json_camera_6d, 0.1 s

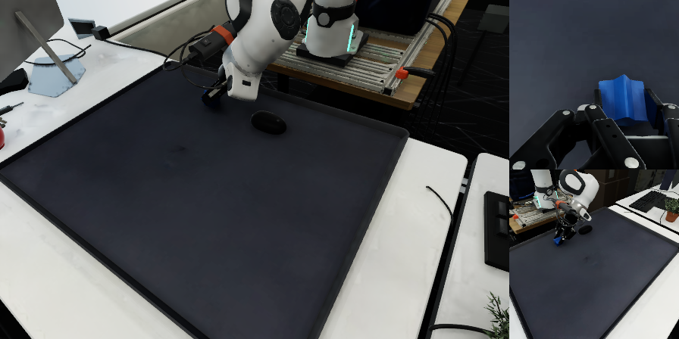R -120 -203 795, -54 19 82, 56 -64 52, 44. Camera 488, -6 -66 -75
{"arm": {"position": [-0.120, -0.203, 0.795], "rotation": [-0.624, -0.741, -0.246, 0.560, -0.645, 0.520], "gripper": 0.044}}

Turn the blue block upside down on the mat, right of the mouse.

{"arm": {"position": [-0.119, -0.209, 0.789], "rotation": [-0.661, -0.726, -0.187, 0.560, -0.644, 0.521], "gripper": 0.004}}
